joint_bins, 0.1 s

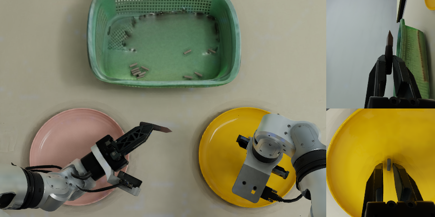R joints -65 -55 82 30 -9 -51 71, 258 -178 18, -17 1 -98, 34 94 -5, 14. L joints -65 54 -119 -13 13 22 58, 293 33 106, 65 -76 9, 11 -3 -99, 11. Camera 81 -18 927, 30 3 -95, 11 -99 0

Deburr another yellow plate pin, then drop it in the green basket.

128 128 128 128 128 128 128 37 128 128 128 128 128 128 128 0
